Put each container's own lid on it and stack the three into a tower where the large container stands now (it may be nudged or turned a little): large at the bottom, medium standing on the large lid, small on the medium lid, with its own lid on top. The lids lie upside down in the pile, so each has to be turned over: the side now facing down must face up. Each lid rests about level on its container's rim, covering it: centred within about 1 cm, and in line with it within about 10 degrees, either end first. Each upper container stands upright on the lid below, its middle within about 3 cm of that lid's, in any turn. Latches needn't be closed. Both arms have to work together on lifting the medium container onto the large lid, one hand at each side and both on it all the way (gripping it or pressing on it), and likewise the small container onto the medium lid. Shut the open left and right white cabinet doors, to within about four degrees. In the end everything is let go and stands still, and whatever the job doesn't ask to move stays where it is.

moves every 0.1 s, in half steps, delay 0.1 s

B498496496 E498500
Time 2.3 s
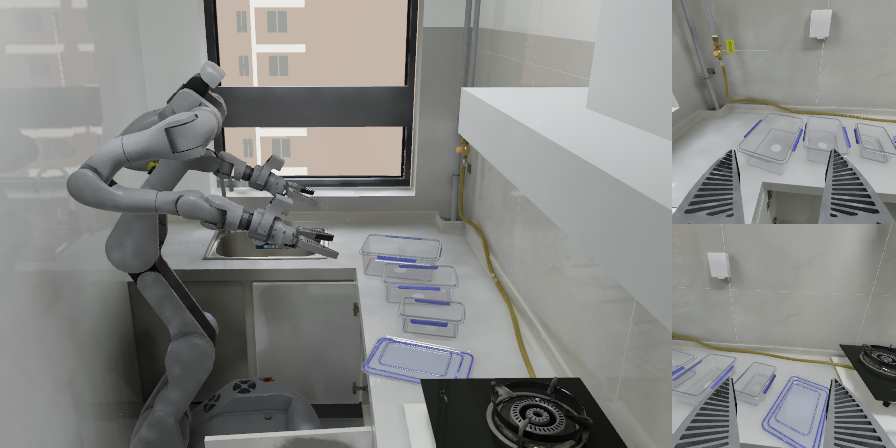C520 R496660636594534509509500400119e333611636 L479664765591540513513501401119e321608729 E500544

B496491496
B494487495
B492483495
B491481495
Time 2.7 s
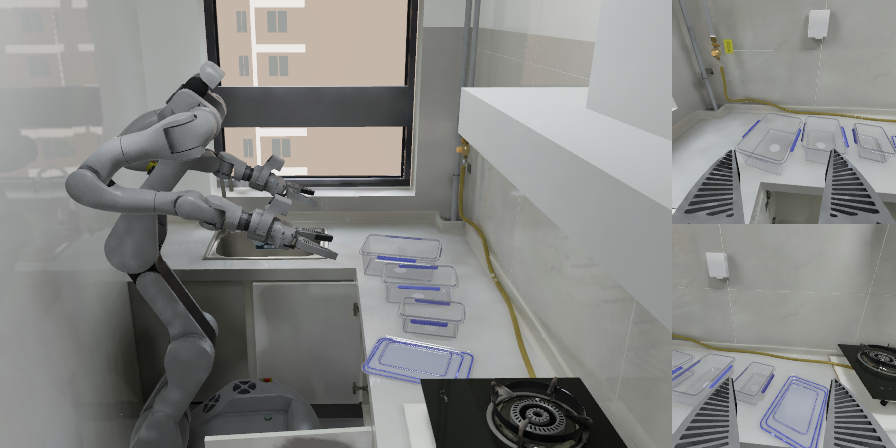C520 R495660634594534508509500400119e332611636 L479664763591540512513501401119e321608728 E500544

B491480496
B491480496
B491480496
B491480495
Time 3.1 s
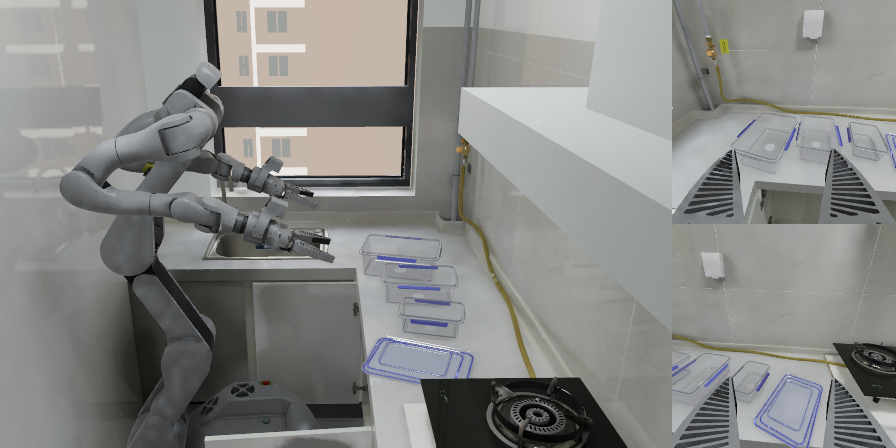C520 R494660628594534507508500400119e330611632 L478664758591540511512501401119e320608724 E500544

B490480495
B490480495
B490480495
B490480495
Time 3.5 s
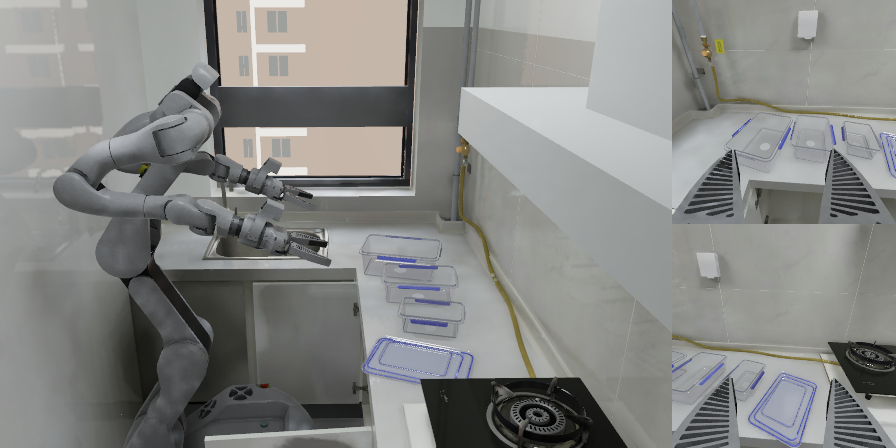C520 R491660623594534506507500400119e328611627 L477664752591540510511501401119e319608720 E500544

B491480495
B491480495
B491480495
B491480495
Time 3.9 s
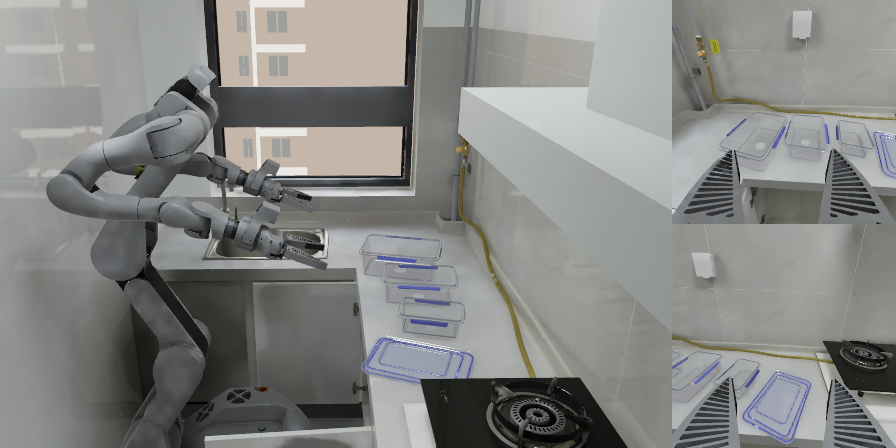C520 R489660617594534505506500400119e326611623 L476664747591540510510501401119e318608716 E500544

B491480495
B491480495
B490480496
B490480496
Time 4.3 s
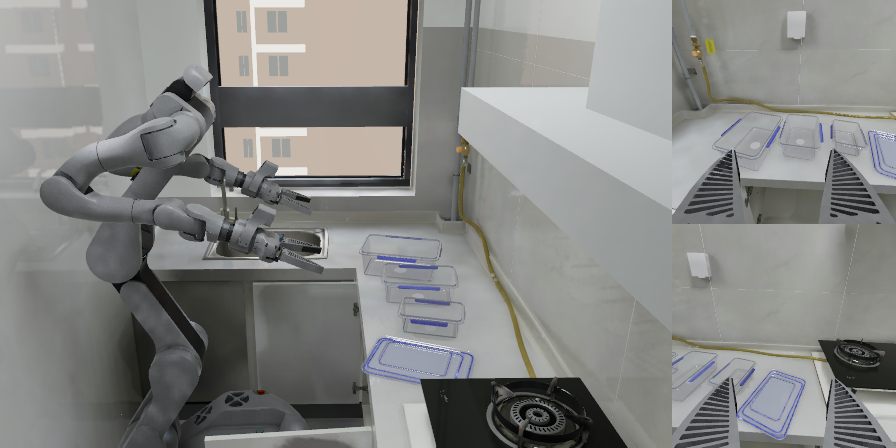C520 R487660611594534504505500400119e324611619 L476664741591540509509501400119e316608712 E500544

B490480495
B491480495
B491480495
B491480495
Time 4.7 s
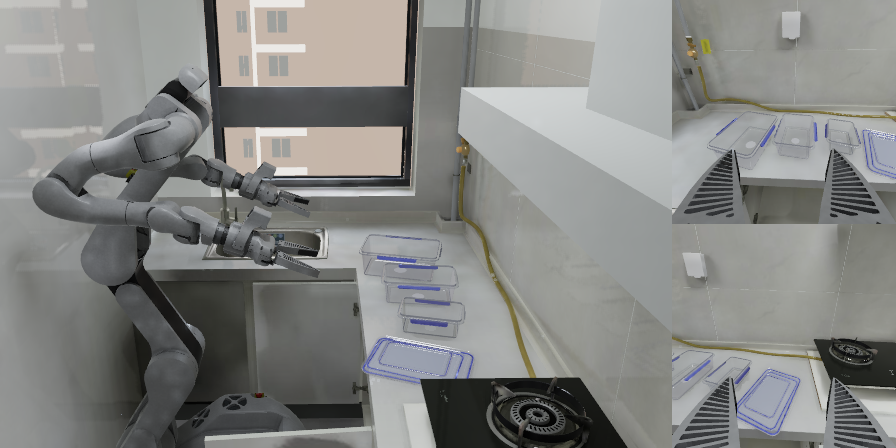C520 R485660606594534504504500400119e322611615 L474664736591540508508501400119e315608708 E500544

B491480495
B491480495
B490480495
B490480495
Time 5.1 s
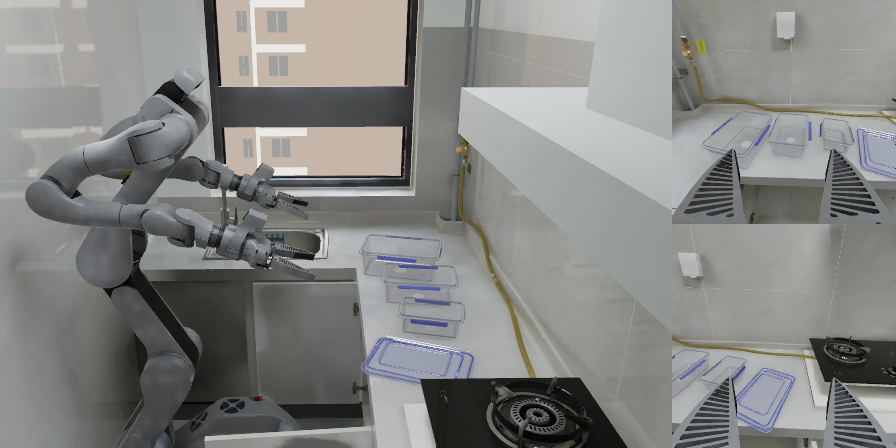C520 R482660600594534503503500400119e319611611 L473664730591540507507501400119e314608704 E500544

B490480495
B491480496
B491480496
B491480495
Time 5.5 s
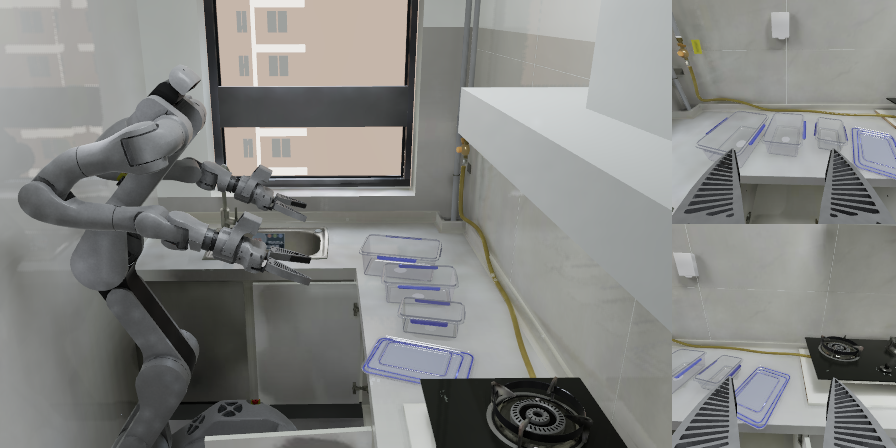C520 R480660595594534502502500400119e317611607 L472664725592540506506501400119e312608700 E500544

B491480495
B491480495
B491480495
B491480495
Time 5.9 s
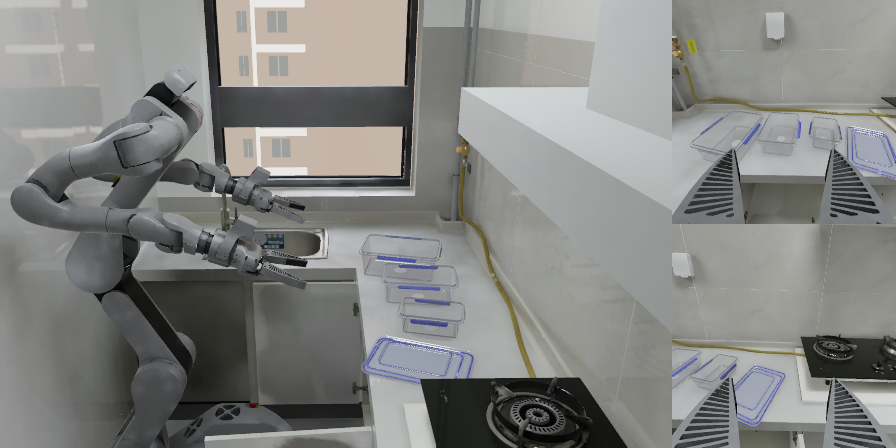C520 R478660589594534501501500400119e315611603 L471664719592540505505501400119e311608696 E500544

B490480495
B490480496
B492485497
B495489498
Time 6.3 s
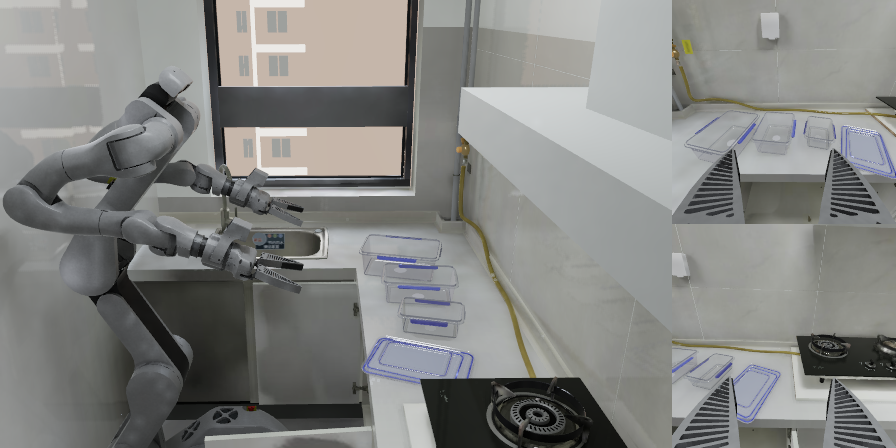C520 R475660584594534500500500400119e313611599 L470664714592540504504501400119e309608692 E500544

B497493499
hold
hold
hold
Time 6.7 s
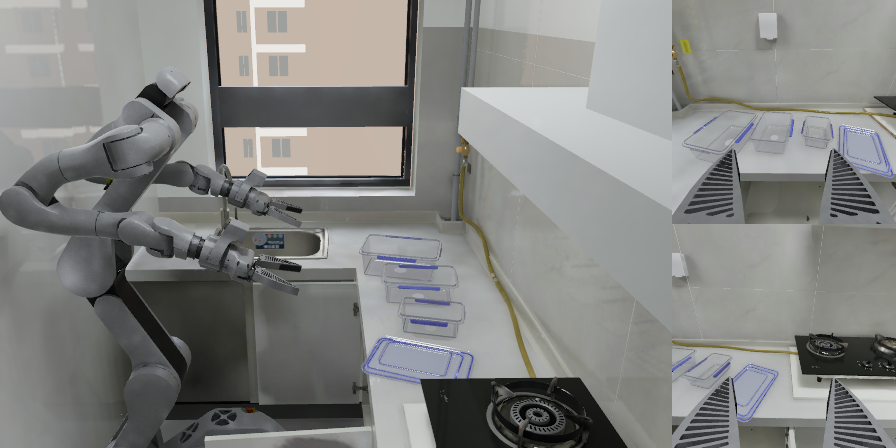C520 R474660582594534500500500400119e312611597 L469664712592540504504501400119e309608690 E500544

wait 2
R494508488496498502494 L492510508506500504491
R488516476492496504494 L482522514510502506491
R475534448482490508484 L459552533522504516476e481472564
R465550423476486512488 L441574549534506523481e479462586
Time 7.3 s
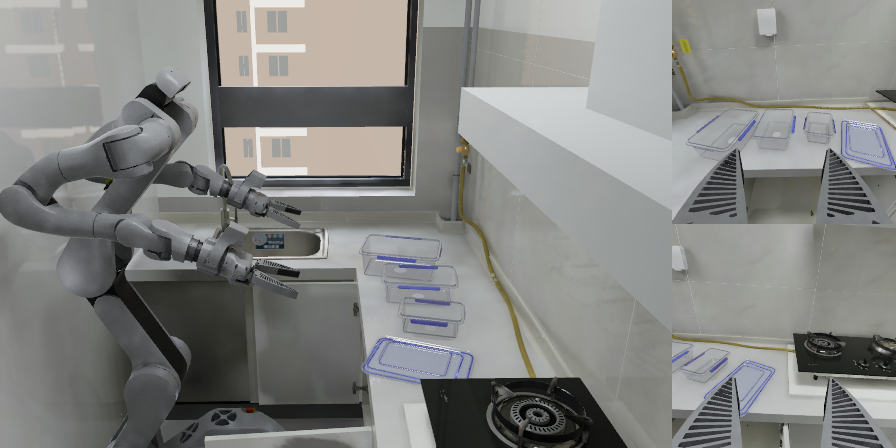C520 R472664575593537500503492400105e311611594 L465669716590544507504509401099e307606694 E500544

R454566403470482514482 L425594553542510531472
R450574393464478515488 L417604561547510535482
R448578387462478517481 L413610569549508535472
R448576387462478517488 L413610567547508535483e503492550
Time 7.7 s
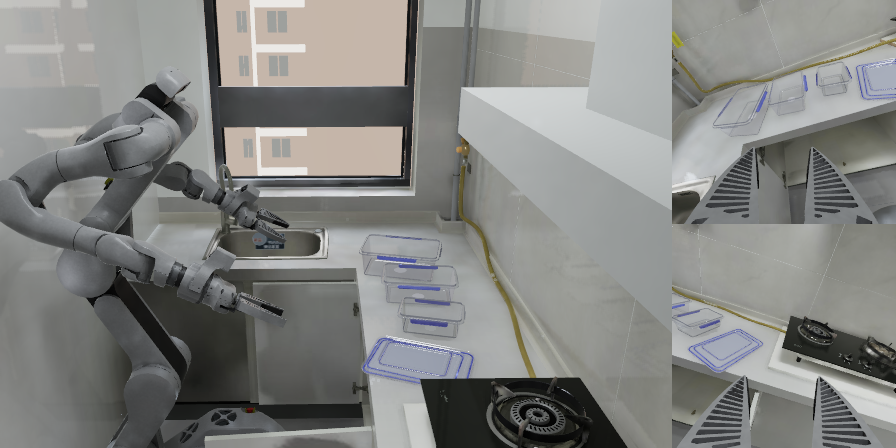C520 R463676556589545502516472405082e311611584 L452686727581557517494537407064e305601706 E500544

R448576387462478517481 L413610567547508535473e507506548
R448578387462478517488 L413608569547510535482
R448576385462478517481 L417608571545508533472
R452574385462478515488 L421608571544506531483
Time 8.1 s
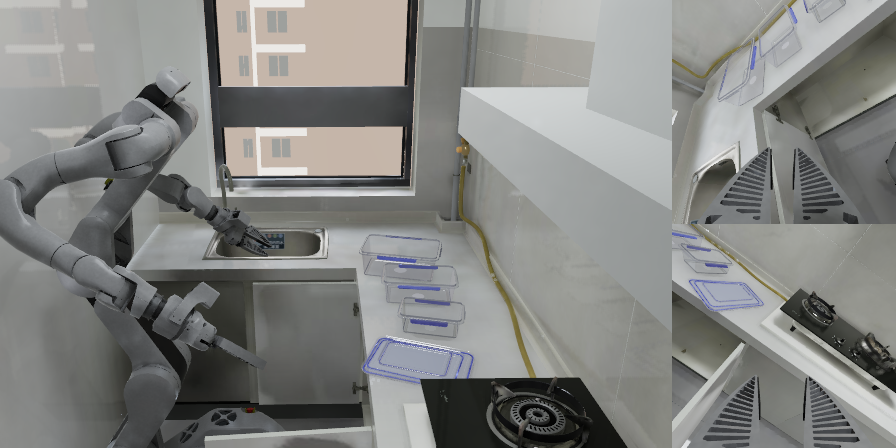C520 R452692531582557500534451420055e313611571 L434708741567566534477562425024e307603713 E500544

R454574385464478515481 L431610573538502529481
R454572383464478515488 L439610577532498525490
R456570381462478515481 L449610579524492520500
R456570381462478515488 L455612579520488516500
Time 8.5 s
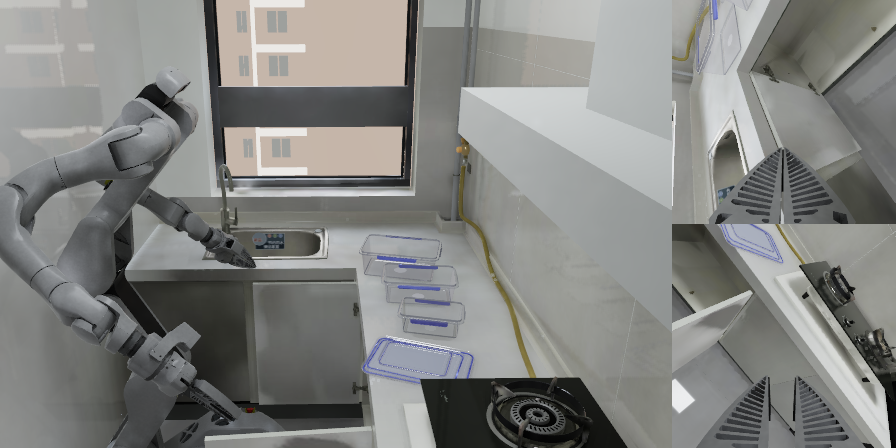C520 R440708506575566496552438441028e319613559 L419731756554568550463573442000e313615716 E500544

R462574389464478515484 L467612585512484512500
R466578397468480515491 L473616588506480508500
R475588418476484516489 L481612582500476504500
R483594428480488518495 L489610574498476500500
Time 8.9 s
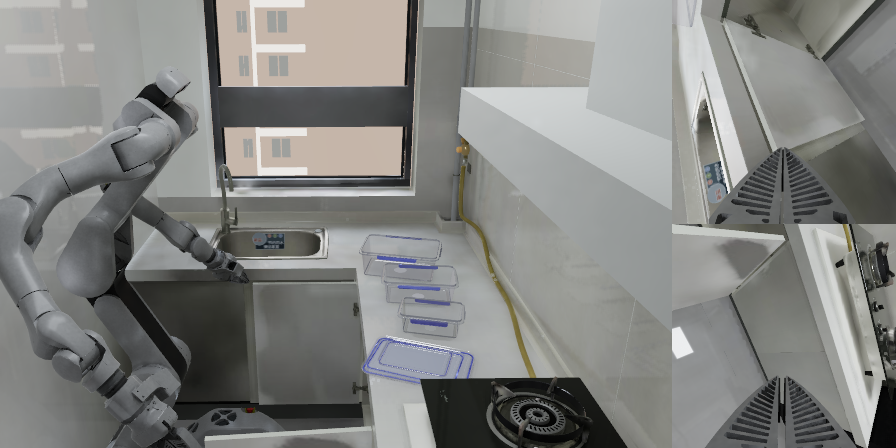C520 R430724484567573489566434465002e328618549 L410755774540568561463573443000e323630716 E500544

R497606446484492518500 L495592562498480500500
R507612458488496518500 L499578550496482500500
R516618472494500518500 L503552538498488498500
R526620482498504518500 L506534526500492498500
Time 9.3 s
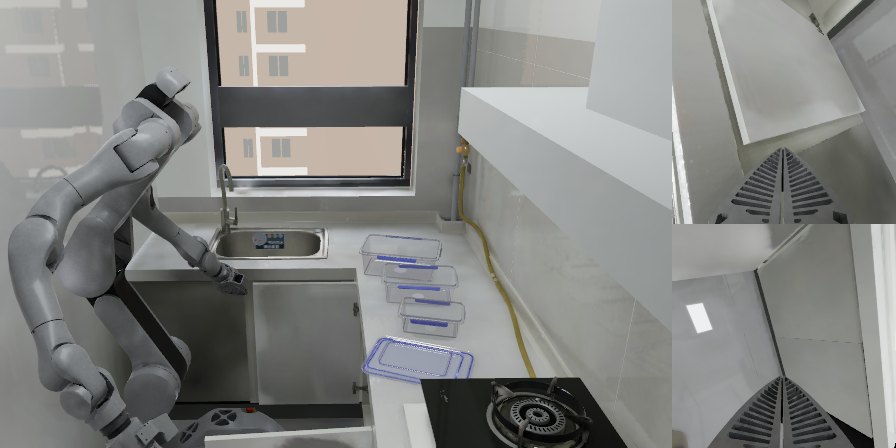C520 R426748476556581485577442474000e341627544 L406773785531570565470572437000e335640717 E500544

R532604490502506514500 L506516512
R536584495502506510500 L508504506
R530556498502504506500 L504498504
R526532500502502504500 L502498504
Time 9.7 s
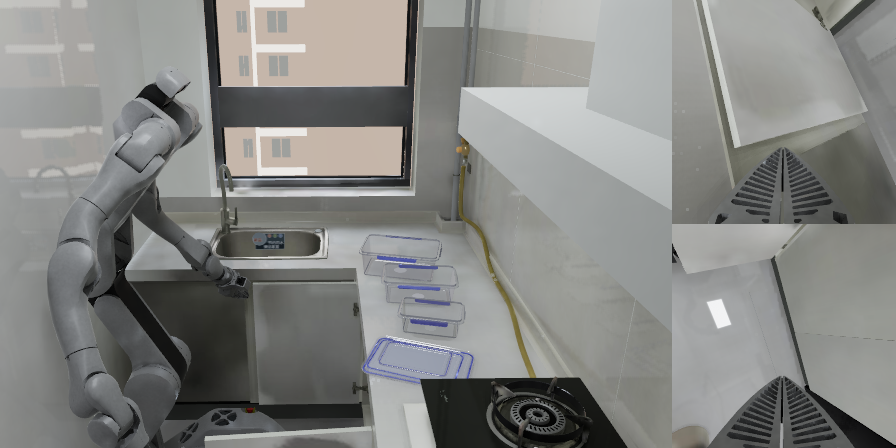C520 R427769475546587484582451471000e358638544 L407776788529570565472572436000e339643718 E500544

R518514500
R512502502
R506498502
hold
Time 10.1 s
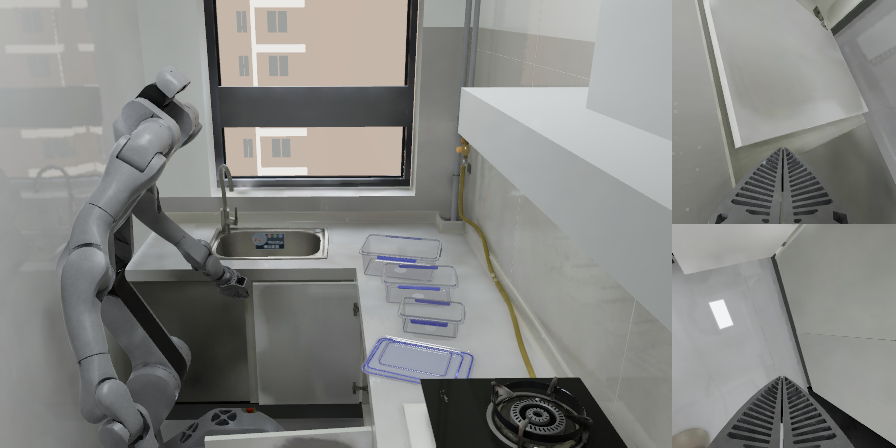C520 R430772475545588484583452470000e364641544 L407776788529570566472572436000e339643718 E500544

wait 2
L502500500
L504500502
L506500504
L510500506
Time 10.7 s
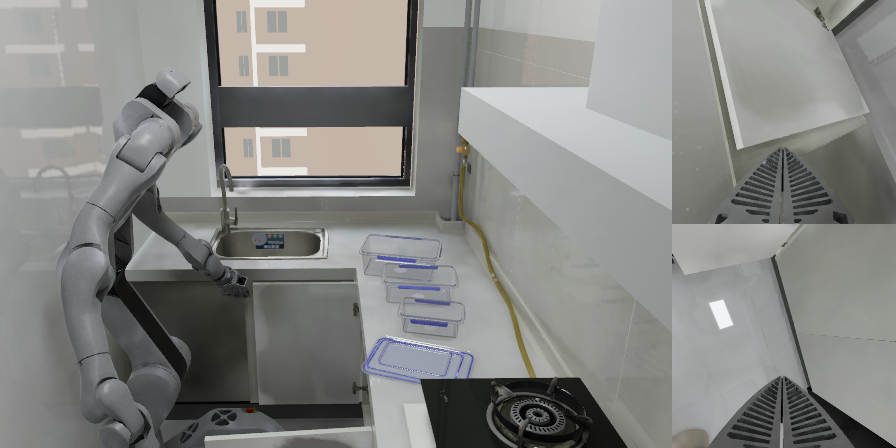C520 R430772475545588484583452470000e364641544 L407776788530569566472572436000e339643718 E500544

L512502504
L514502502
L516502500
L518502500
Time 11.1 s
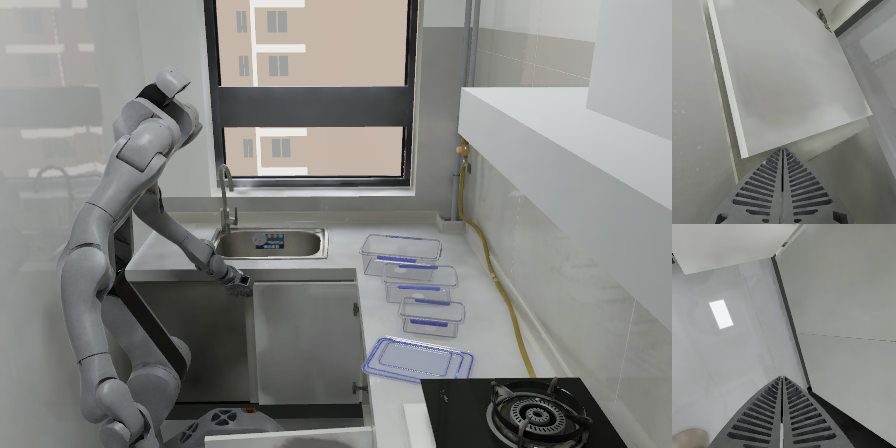C520 R430772475545588484583452470000e364641544 L410776790530569566473572436000e341644719 E500544

L516502496
L516502490
L516502470498506500500
L517502452498510500500
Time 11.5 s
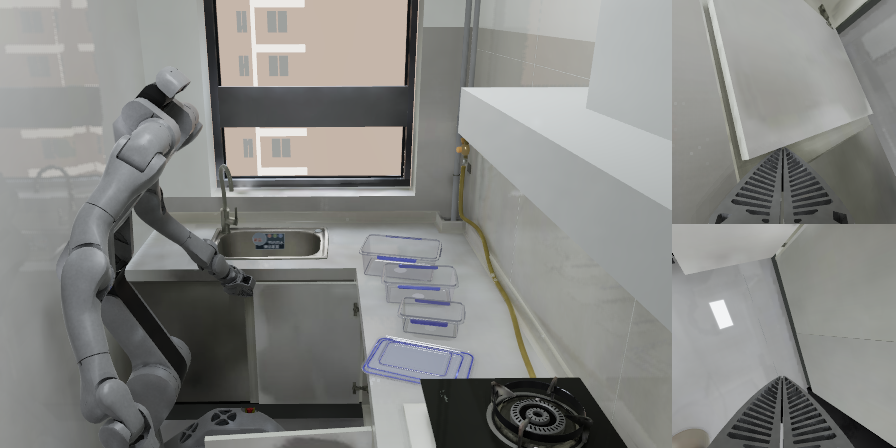C520 R430772475545588484583452470000e364641544 L410776790528569567473572436000e342645719 E500544

L517502436498512498500
L517500432498512498500
L521500424498514498500
L523500422498516498500
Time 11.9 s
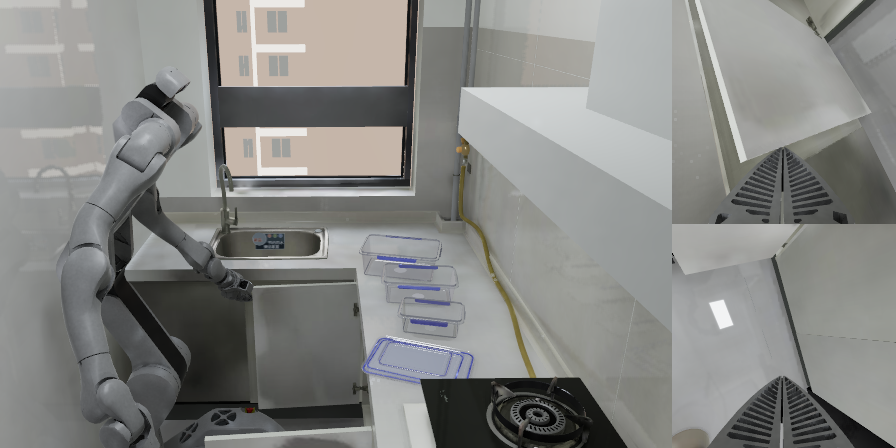C520 R430772475545588485583452471000e364641544 L411776780532570564468572438000e339644716 E500544

L527498416498518498500
L532496413496520500500
L521494422496530500500
L509492438494538502500
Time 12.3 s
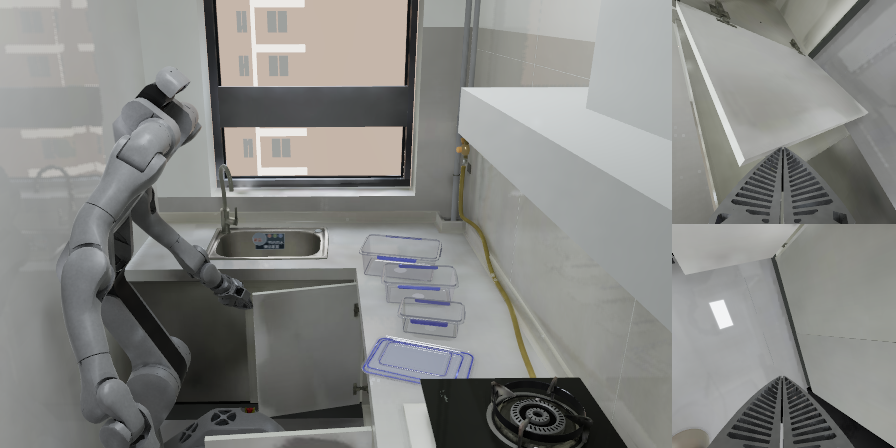C520 R430772475545588485583452471000e364641544 L415777762540571557459570442000e336641717 E500544

L486488484492556508500
L466488517492570512500
L479488544494576516500
L505492548494576516500
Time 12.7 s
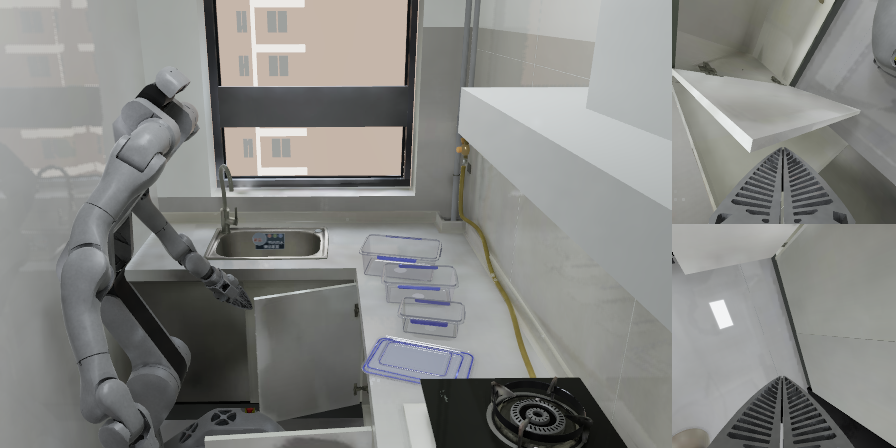C520 R430772475545588484583452470000e364641544 L414774761555576535437565457000e332631730 E500544

L543488537496560514500
L560490523498546512500
L558492507500528506500
L542494505500516504500
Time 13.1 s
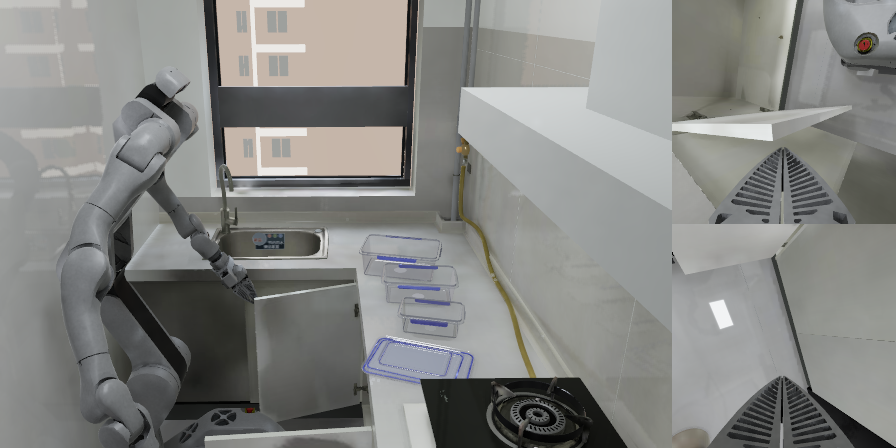C520 R430772475545588484583452470000e364641544 L422773766557581511421558483000e340622750 E500544

L518500498500508504500
L506500498
hold
hold
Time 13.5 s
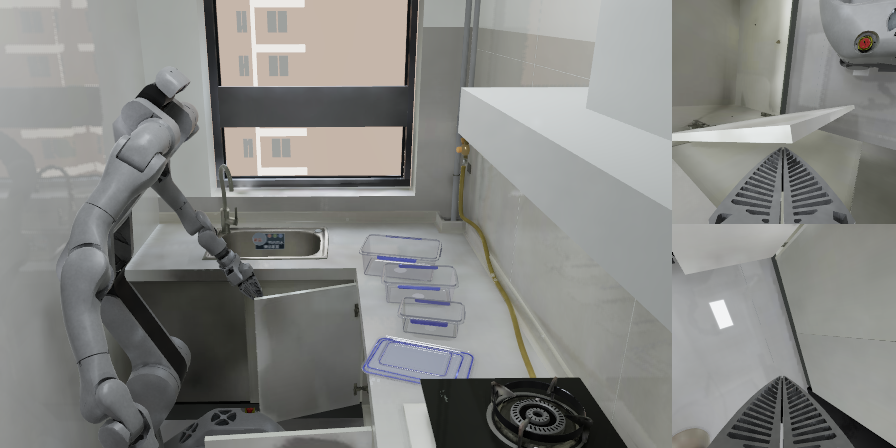C520 R430772475545588484583452470000e364641544 L426772767556582508419557487000e343622753 E500544

hold
hold
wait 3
L502502494
L506502486
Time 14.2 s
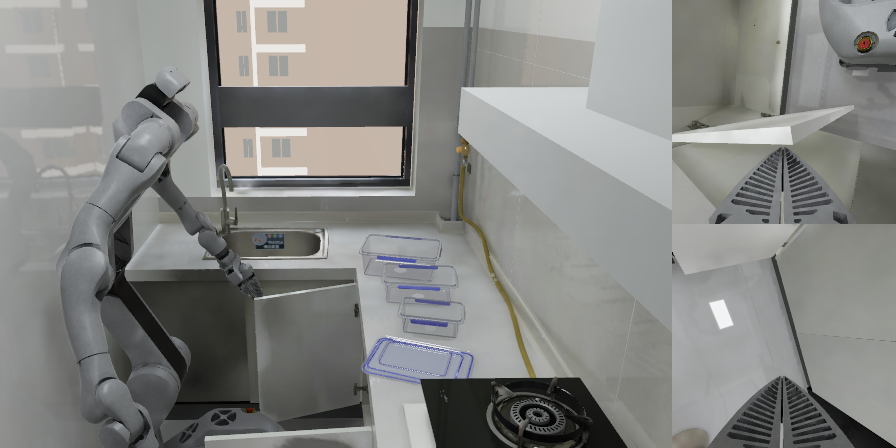C520 R430772475545588484583452470000e364641544 L426772766556582508419557487000e343622753 E500544

L519502466500500498500
L531500452
L543500435500502496500
L551500421500504496500
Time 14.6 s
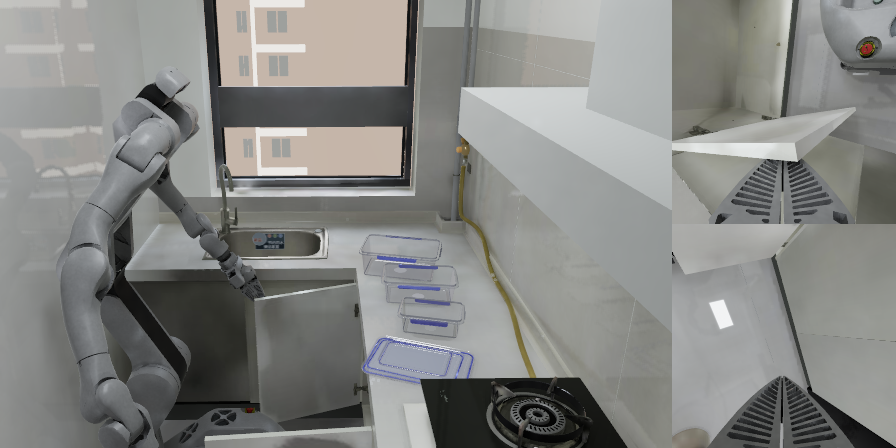C520 R430772475545588484583452470000e364641544 L429772760557582509419557488000e343624751 E500544

L563498407498504496500
L572496397498504494500
L584494391500504492500
L592494393500504494500
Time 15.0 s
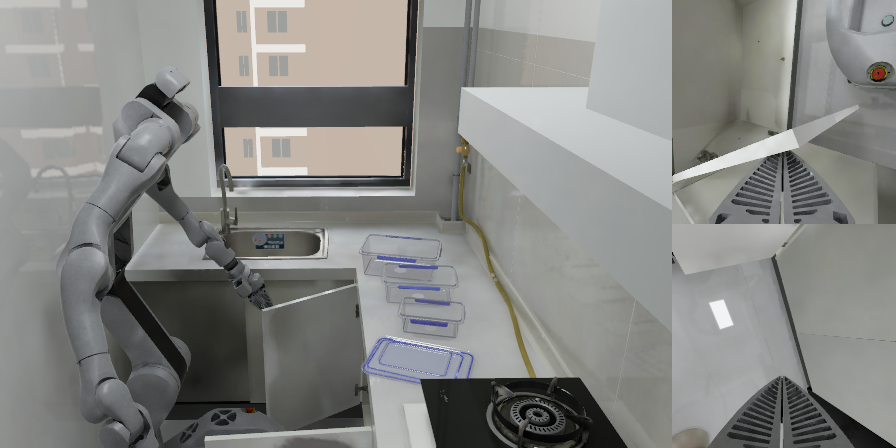C520 R430772475545588484583452470000e364641544 L440773741559581507420559491000e345631746 E500544

L602492402498502492500
L609490406498502490500
L615490414500502490500
L619492422500502492500
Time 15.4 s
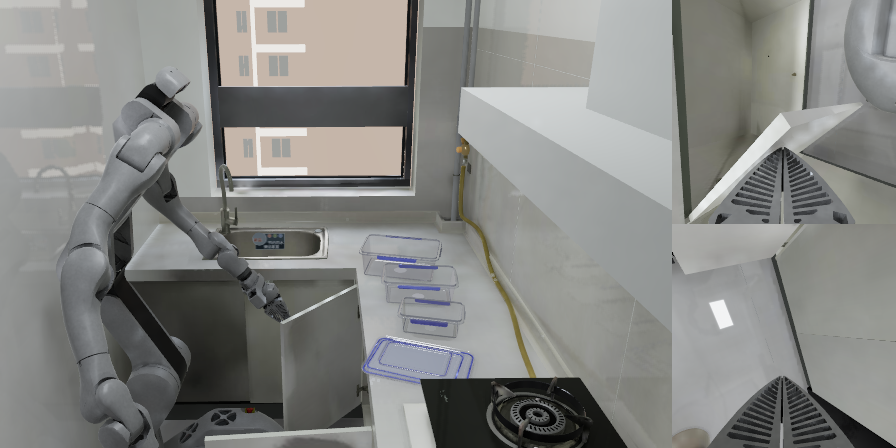C520 R430772475545588484583452470000e364641544 L458772721562578505422562493000e352641738 E500544

L627492434500502492500
L633490440500504490500
L635490450500504488500
L635490456500504490500
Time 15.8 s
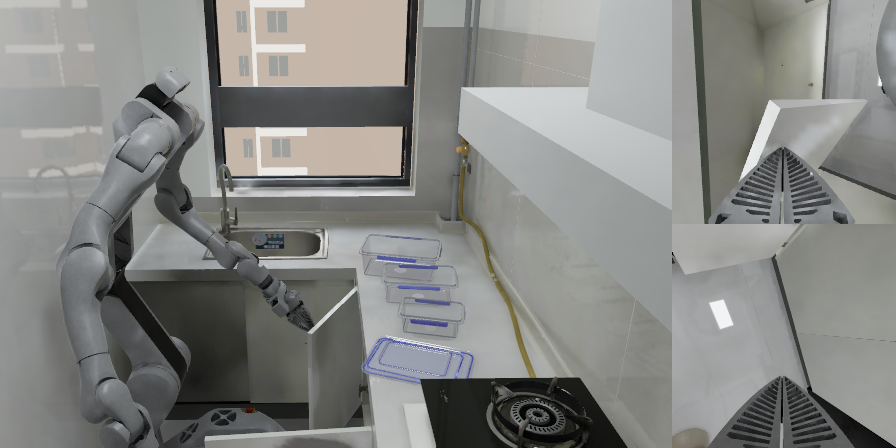C520 R430772475545588484583452470000e364641544 L484772707567574504426567496000e369650730 E500544

L629490462500506490500
L623488468498506490500
L604490478498504492500
L590490481498502494500
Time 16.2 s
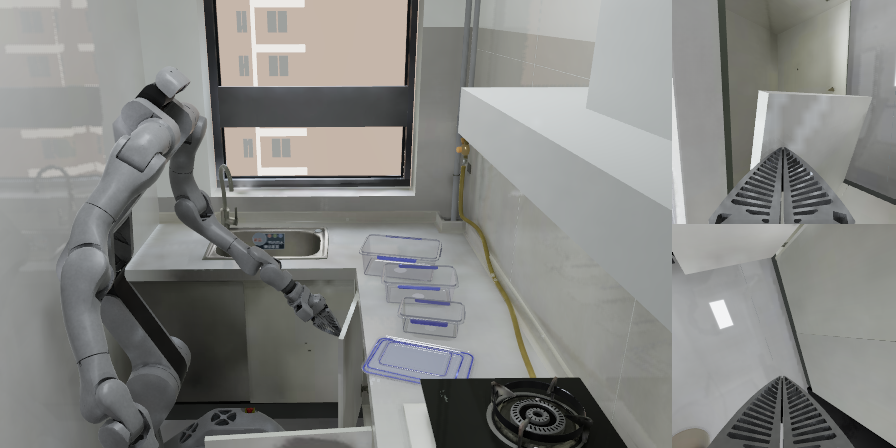C520 R430772475545588484583452470000e364641544 L506771702570571502429570499000e385654726 E500544

L568494483
L552494485498500496500
L542496487
L538498489498500496500
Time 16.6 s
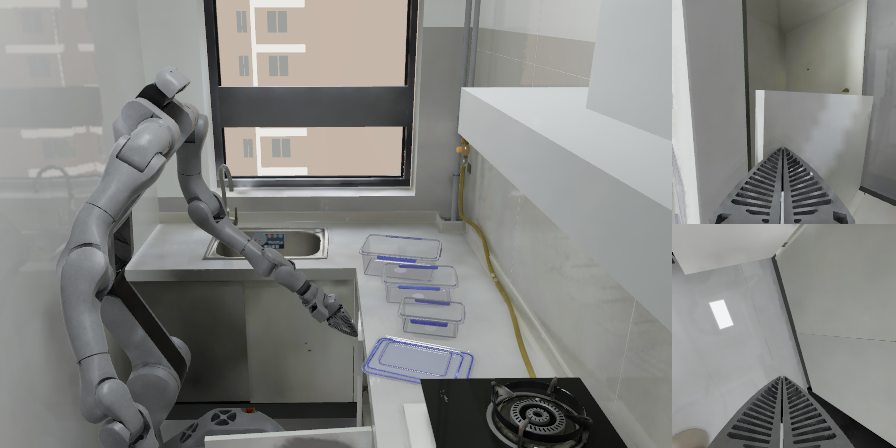C520 R430772475545588484583452470000e364641544 L516770701572570502430572499000e393654723 E500544

L518494492
L498488494
L452474499
L414464511
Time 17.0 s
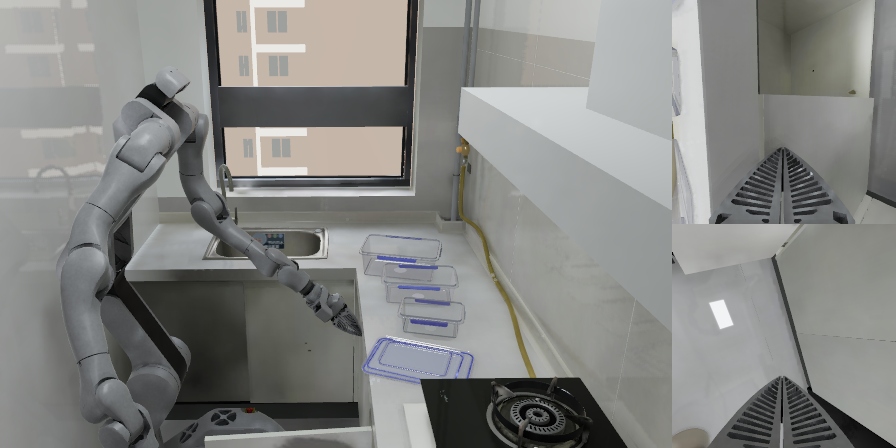C520 R430772475545588484583452470000e364641544 L518767700573568501432573498000e393653724 E500544

L400450520500504500500
L406436523500506500500
L424410529502510498500
L438390531500514496500
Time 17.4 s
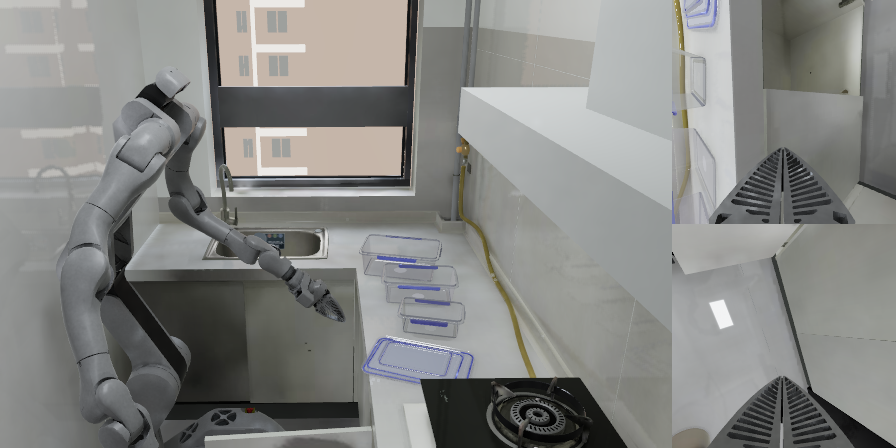C520 R430772475545588484583452470000e364641544 L503754704574567499433574500000e374649733 E500544

L448378531500516496500
L448380525500518498500
L456398517500516498500
L460418509498514498500
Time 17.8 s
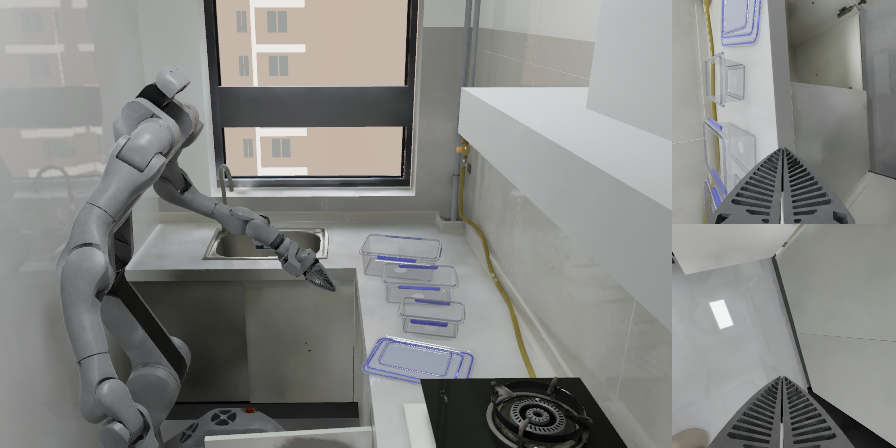C520 R430772475545588484583452470000e364641544 L495729712577564493436577506000e359637747 E500544

L470450504498510500500
L478472498500508500500
L488490496
L492498494
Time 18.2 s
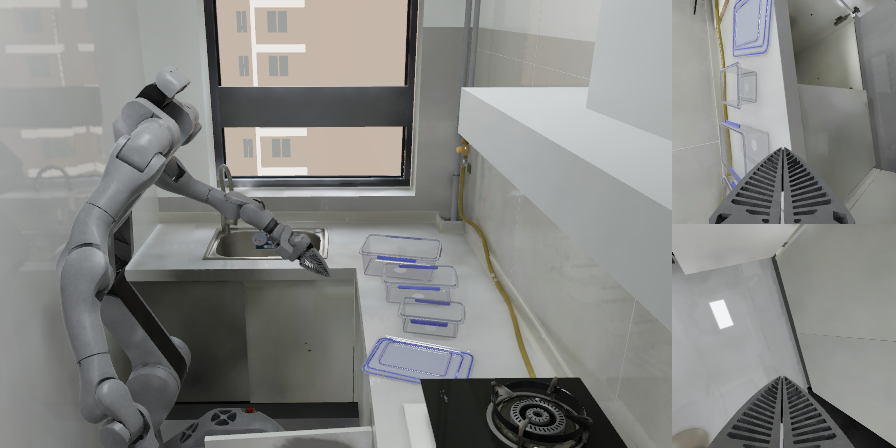C520 R430772475545588484583452470000e364641544 L491719715577563488438577510000e353628754 E500544

L498500494
L500498496
L500498496
L500498496
hold
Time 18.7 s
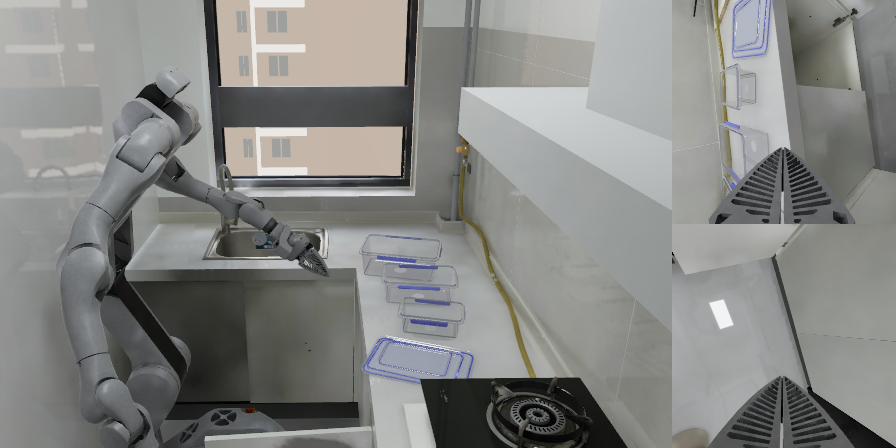C520 R430772475545588484583452470000e364641544 L490719714577563488438577510000e353627754 E500544

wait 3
B500504500
B500509500
B500514500
B500518500
B500521500
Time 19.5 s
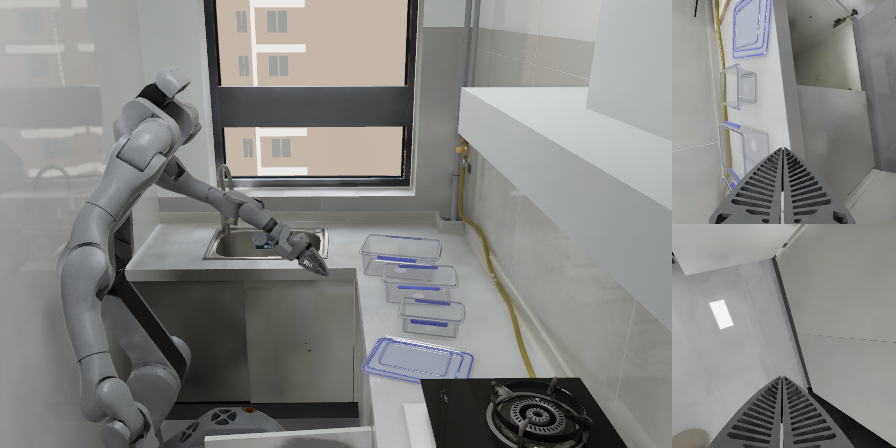C520 R430772476545588484583452470000e363641545 L490719715577563488438578510000e353627755 E500544

B500521500
B501522500
B501522500
B501522500
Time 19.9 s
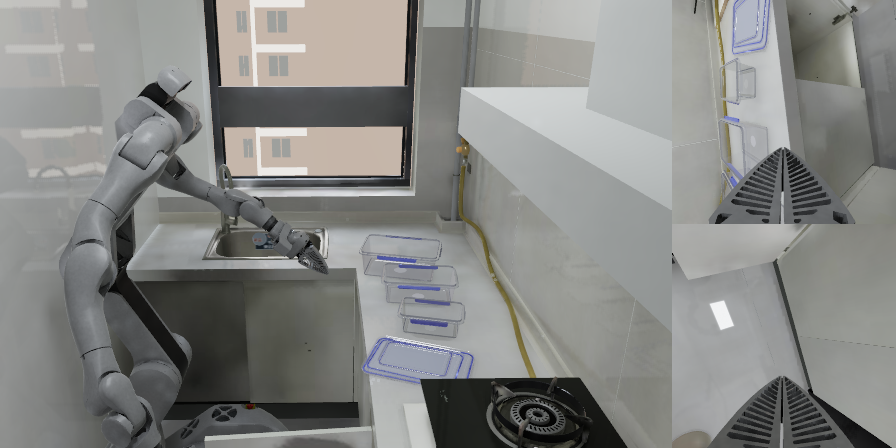C520 R429772481545588484583452470000e363641550 L490719720577563488438578510000e352627760 E500544

B501522500
B501522500
B501522500
B501522500
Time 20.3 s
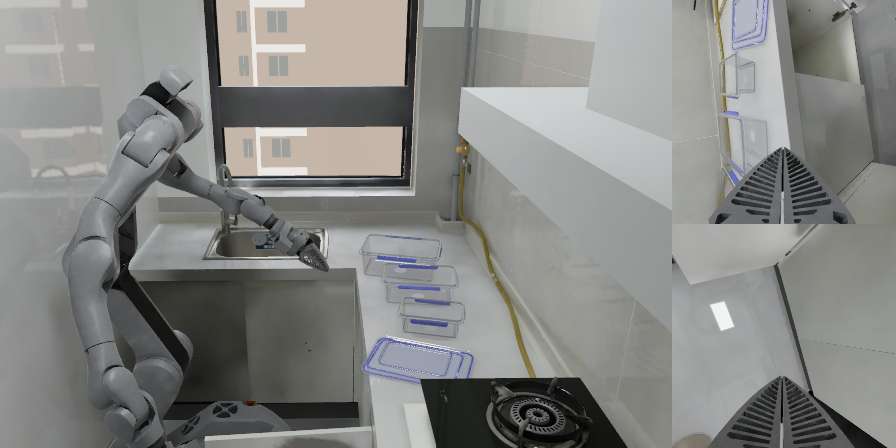C520 R429772486545588484583452470000e363641555 L490719725577563488438578510000e352627765 E500544

B501522500
B501522500
B501522500
B501521500
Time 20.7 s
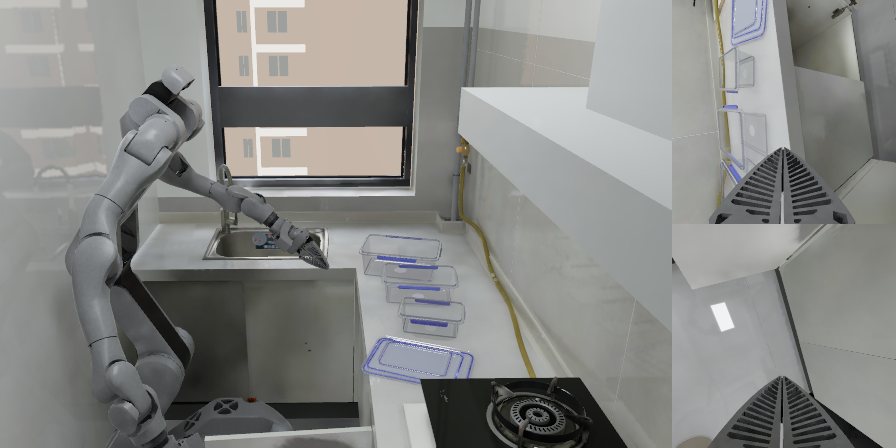C520 R429772491545588484583452470000e363641560 L490719730577563488438578510000e352627770 E500544

B501521500
B501521500
B501522500
B501522500
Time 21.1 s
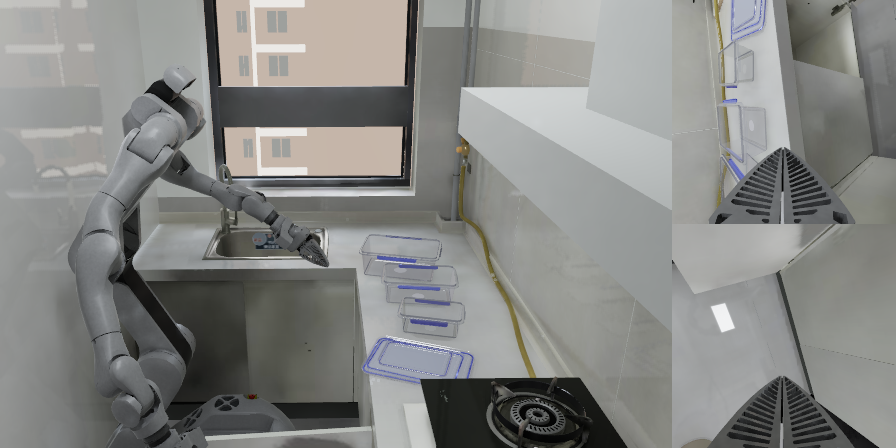C520 R429772496545588484583452470000e363641565 L490719735577563488438578510000e352627775 E500544

B501522500
B501522500
B501522500
B502522500
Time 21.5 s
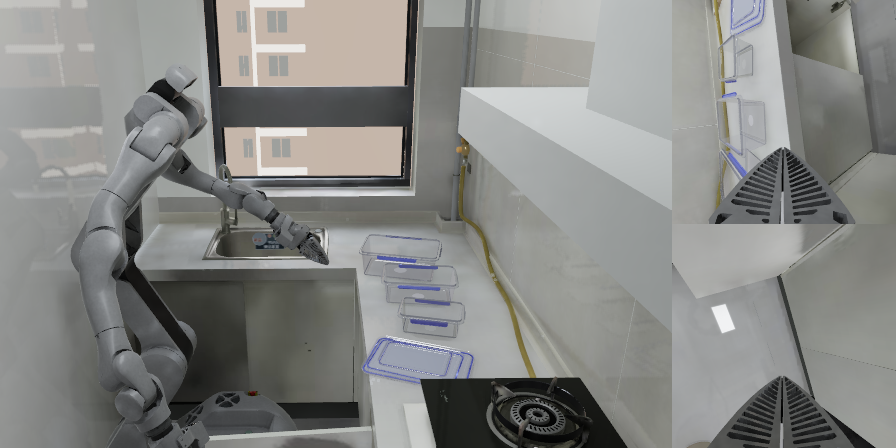C520 R429772501545588484583452470000e363641570 L490719740577563488438578510000e352627780 E500544

B502522500
B502522500
B501522500
B501522500
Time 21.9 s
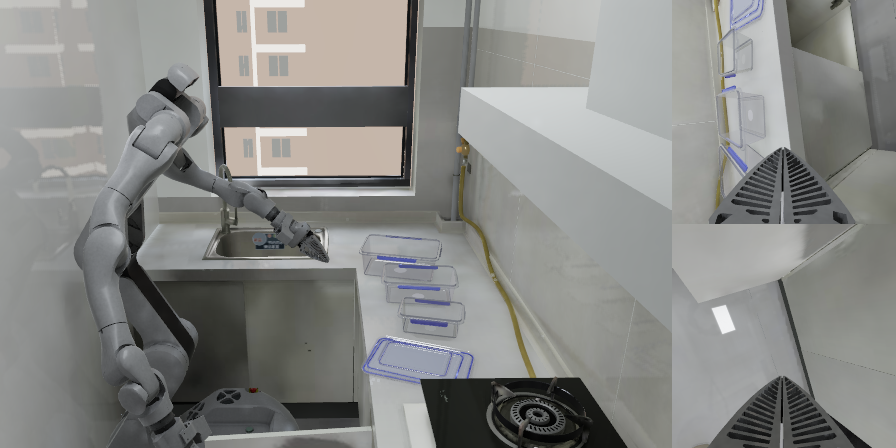C520 R429772507545588484583452470000e363641576 L490719746577563488438578510000e352627786 E500544

B501522500
B501522500
B501522500
B501521500
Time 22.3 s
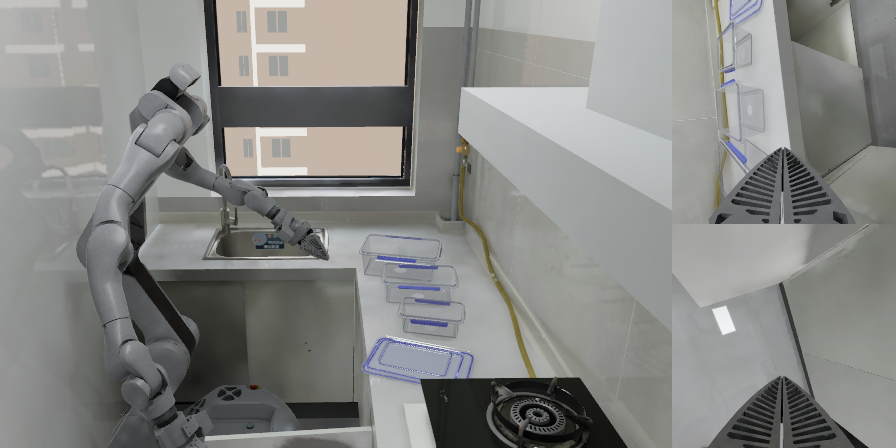C520 R429772512545588484583452470000e363641581 L490719751577563488438578510000e352627791 E500544

B501521500
B501521500
B501522500
B501522500
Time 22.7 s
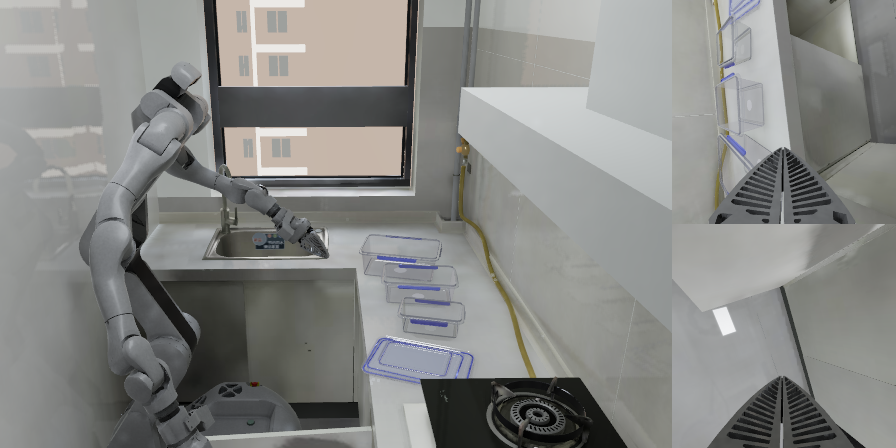C520 R429772516545588484583452470000e363641585 L490719755577563488438578510000e352627795 E500544

B501522500
B501522500
B501522500
B501522500
